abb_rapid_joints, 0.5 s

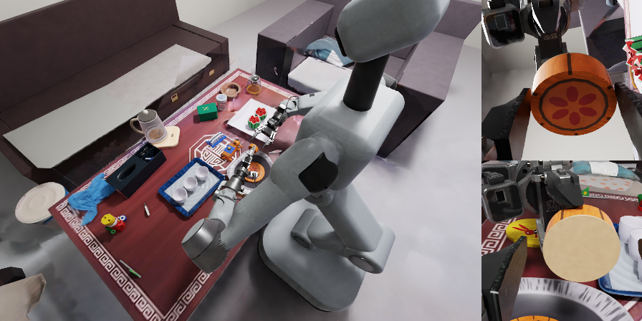R joints -50 40 -15 89 39 28 -61, 316 -24 206, -4 99 -10, 99 5 13, 67. L joints 29 -32 62 -93 65 -8 -51, 313 12 193, 28 -96 6, 15 -1 -99, 49. Camera -49 535 1035, 36 -43 -83, -76 -65 0
T_ROB_R: MoveAbsJ [-50.0,39.8,-14.5,88.9,39.1,28.0,-61.3], vmax, fine, tool0;
T_ROB_R: g_MoveTo 67.2;
T_ROB_L: MoveAbsJ [29.4,-32.5,62.1,-93.3,65.1,-7.8,-50.6], vmax, fine, tool0;
T_ROB_L: g_MoveTo 49.5;

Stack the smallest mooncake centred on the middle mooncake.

T_ROB_R: MoveAbsJ [-51.5,39.7,-11.8,88.6,39.5,27.9,-63.3], vmax, fine, tool0;
T_ROB_R: g_MoveTo 68.2;
T_ROB_L: MoveAbsJ [22.7,-25.2,62.6,-105.1,70.4,-10.7,-29.5], vmax, fine, tool0;
T_ROB_L: g_MoveTo 36.6;
